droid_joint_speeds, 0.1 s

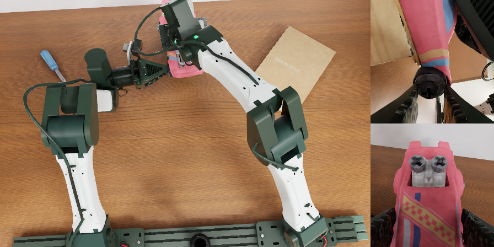R joints 29 134 117 -30 15 16, 557 21 149, 71 9 -70, 13 -99 1, 80. L joints -1 138 70 57 82 -65, 461 78 98, 14 -99 -2, -25 -6 97, 34. Camera 16 28 886, 33 -1 -94, -5 -100 -1

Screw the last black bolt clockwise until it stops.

[0.00, 0.02, 0.04, -0.02, 0.00, 0.00, 0.20, 0.00, -0.01, 0.00, -0.05, 0.01, 0.10, 0.84]
